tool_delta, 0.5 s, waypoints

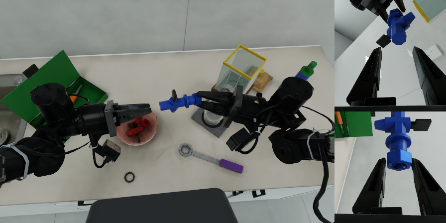R 81 431 262, -97 -2 23, 3 -100 2, 28. L -53 423 232, 97 4 24, -19 73 65, 38. Camera 722, 0 88 47, 100 0 0

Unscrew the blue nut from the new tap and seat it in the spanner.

R500501500500500499489 L500503545500498501499
